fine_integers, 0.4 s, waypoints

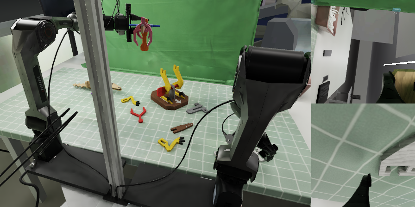R 181 -403 37, 26 -43 -87, 85 53 -1, 76. L 434 89 369, 51 -86 -6, 11 0 99, 24. Camera -390 -207 531, 81 25 -54, 29 -96 0
18137,-40318,3709,12859,23369,-3555,7591,43356,8910,36894,15585,5041,3414,2356

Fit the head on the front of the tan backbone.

19055,-40889,1198,12815,23358,-3319,7584,43370,8927,36877,15591,5046,3422,0
